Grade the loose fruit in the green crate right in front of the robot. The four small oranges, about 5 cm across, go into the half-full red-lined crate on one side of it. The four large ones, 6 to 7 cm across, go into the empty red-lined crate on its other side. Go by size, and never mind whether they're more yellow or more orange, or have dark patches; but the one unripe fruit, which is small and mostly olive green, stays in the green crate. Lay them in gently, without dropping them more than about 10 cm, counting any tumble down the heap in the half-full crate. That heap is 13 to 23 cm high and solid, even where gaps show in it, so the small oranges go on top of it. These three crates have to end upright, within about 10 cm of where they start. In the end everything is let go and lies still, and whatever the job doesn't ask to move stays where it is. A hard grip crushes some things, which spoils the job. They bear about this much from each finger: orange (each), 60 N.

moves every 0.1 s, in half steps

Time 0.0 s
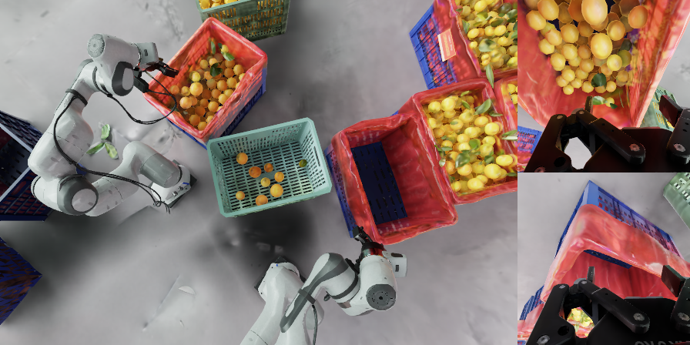C579 R605745237532587537426499567087e492703135 L407745410532587537422501563087e353694271

R478506521
R456512538
R442516553497498500500
R446516547
R448514547497498503500
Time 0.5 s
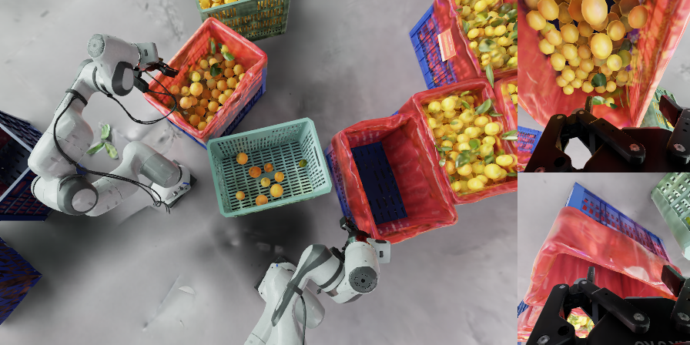C579 R593748247532588536425500566087e493703134 L407745410532587537422501563087e353694271

R448516547494496502500
R450518549494496502500
R450516549494496502500
R447514549493496501500
R447514549491496502500
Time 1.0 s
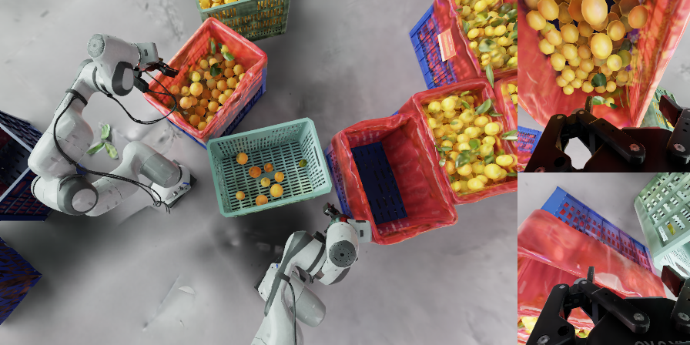C579 R580752259530590532422503563087e497699137 L407745410532587537422501563087e353694271

R447514549493494504500
R448514547491494505500
R448514547490494503500
R447514549490494503500
R448514550491494505500
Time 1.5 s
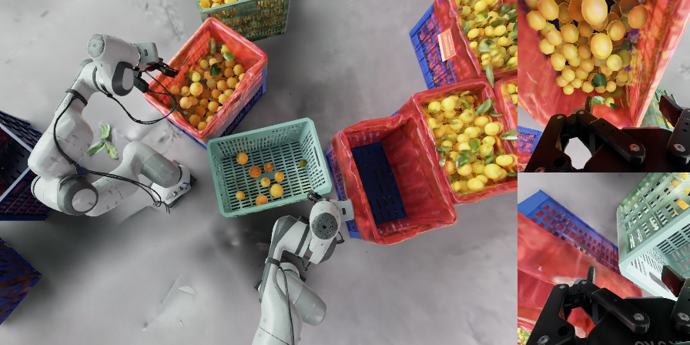C579 R566756271525593526418506558087e502691144 L407745410532587537422501563087e353694271

R448516547491494505500
R448516547490494503500
R447516546491492502500
R447516546491492505500
R447518546491494505500
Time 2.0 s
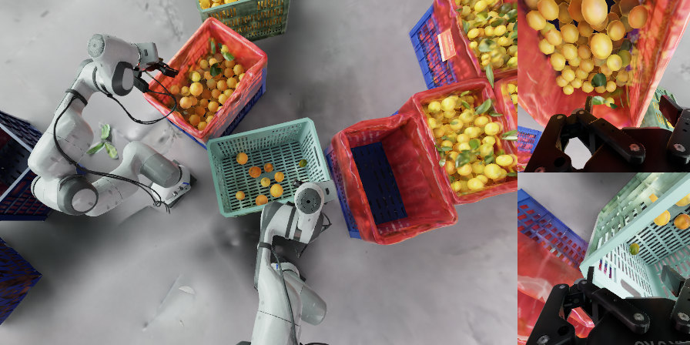C579 R553760283521596520414508551087e507684154 L407745410532587537422501563087e353694271

R449522545491494505500
R447526543491494505500
R449526542491494505500
R449530539491492505500
R449536536490492503500
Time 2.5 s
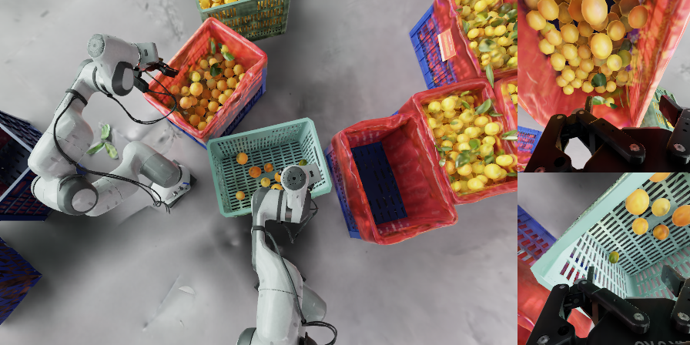C579 R539768294515598514411508544087e514679168 L407745410532587537422501563087e353694271

R454540532490494503500
R454542532493494504500
R457546530493494504500
R456550525493492504500
R456550525493492504500
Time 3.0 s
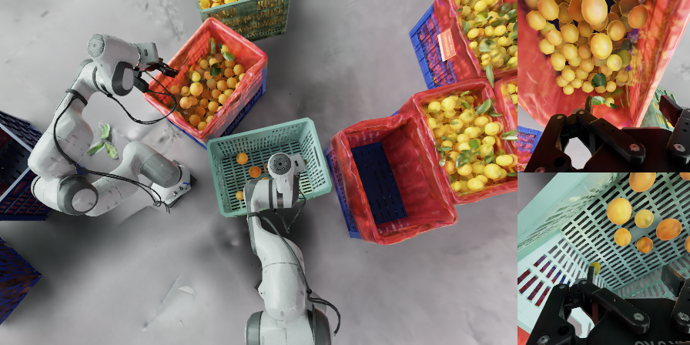C579 R526779300511599507407507537087e520677182 L407745410532587537422501563087e353694271

R459550526494494505500
R459552523493494504500
R457554523493494504500
R458552524494494505500
R459552526494494505500
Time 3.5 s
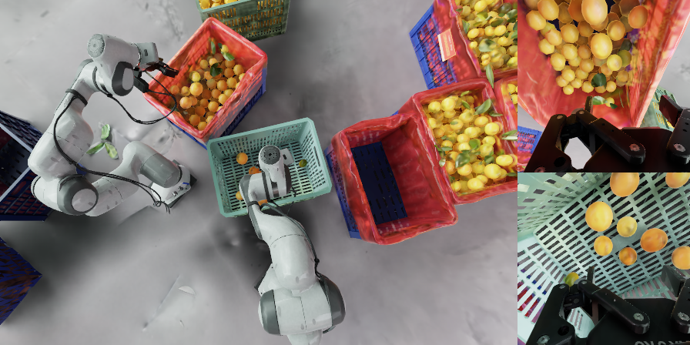C579 R515793306506600502405505531087e529678197 L407745410532587537422501563087e353694271

R459552523495494504500
R456552525495496504500
R455552524495496504500
R458554524495496504500
R459554523497496503500
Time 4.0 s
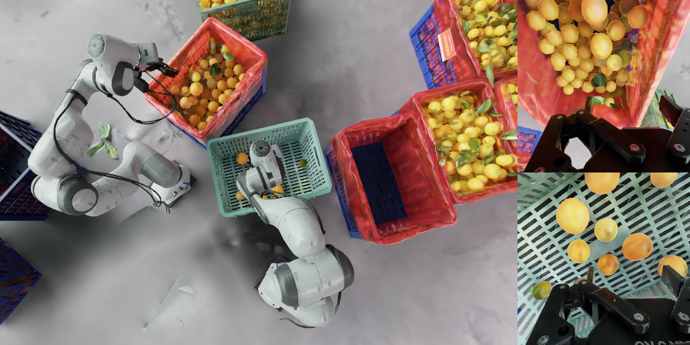C579 R504807311502600497404503526087e538683214 L407745410532587537422501563087e353694271

R465548521498496501500
R476532515
R488528510497500500500
R494528505
R492532506
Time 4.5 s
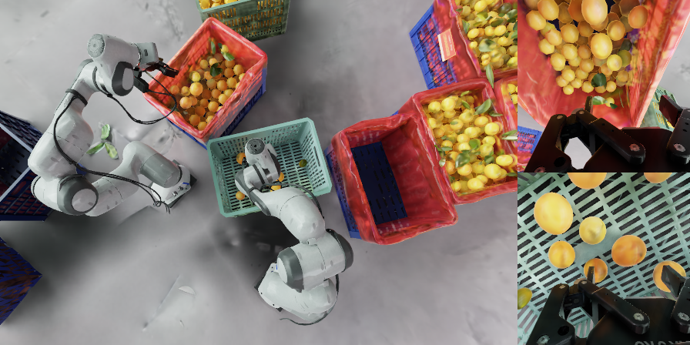C579 R499816314501600495403502525087e540688224 L407745410532587537422501563087e353694271

R494526505
R495518504
R495516504
R495516504
R495516504
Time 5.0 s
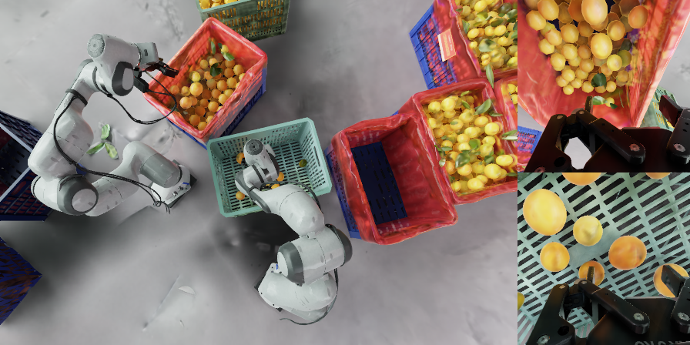C579 R497820314501600495403503525087e541691227 L407745410532587537422501563087e353694271

R495516504
R498512504500498500500
R498508504
hold
hold
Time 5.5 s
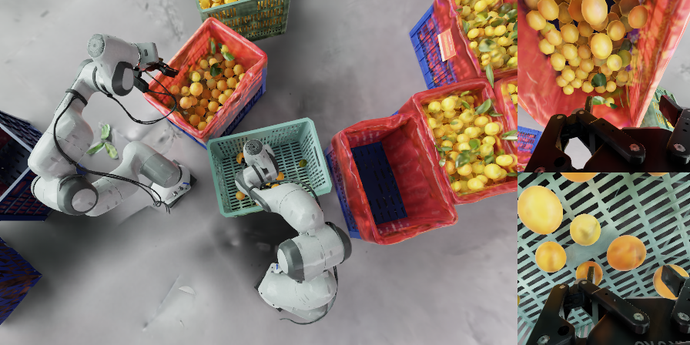C579 R497822315501600496403502524087e541692229 L407745410532587537422501563087e353694271

hold
hold
R491518495
R480534491
R481544492
R495538497
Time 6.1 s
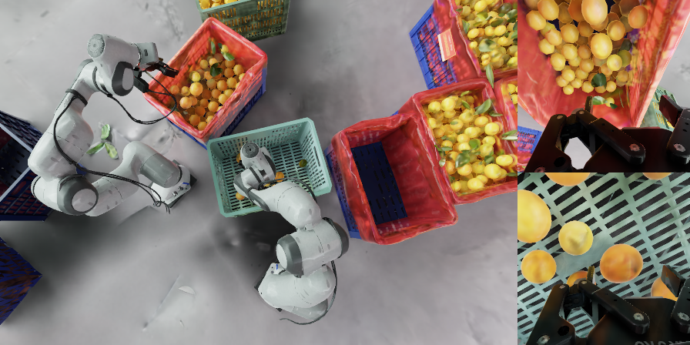C579 R494828313501600495403503524087e540694232 L407745410532587537422501563087e353694271

R504526502
R500514500
R497512500
R500514500
R501518502
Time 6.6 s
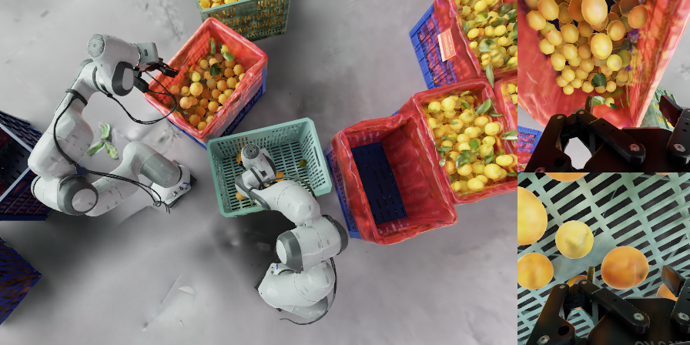C579 R494833313502600495403503524087e540696234 L407745410532587537422501563087e353694271

R500518500
R500514500
R500514500
R498510501
R498504501
